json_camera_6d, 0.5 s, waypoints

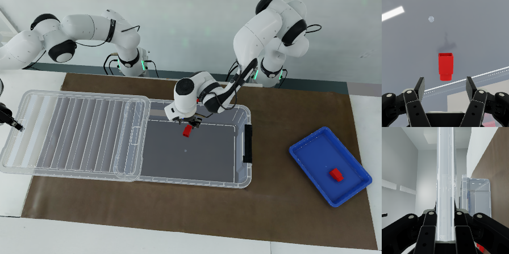R -745 4 1177, 83 45 -32, 11 42 90, 15. L -19 -11 1291, 1 39 92, -92 -35 16, 64. Camera 1286, 0 -40 -92
{"right": {"position": [-0.745, 0.004, 1.177], "rotation": [-0.544, 0.784, -0.301, 0.115, 0.424, 0.898], "gripper": 0.015}, "left": {"position": [-0.019, -0.011, 1.291], "rotation": [-0.383, 0.850, -0.362, -0.924, -0.349, 0.159], "gripper": 0.064}}

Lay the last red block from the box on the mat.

{"right": {"position": [-0.745, 0.004, 1.177], "rotation": [-0.543, 0.784, -0.301, 0.114, 0.424, 0.899], "gripper": 0.001}, "left": {"position": [-0.022, 0.024, 1.366], "rotation": [-0.383, 0.850, -0.363, -0.924, -0.349, 0.158], "gripper": 0.064}}
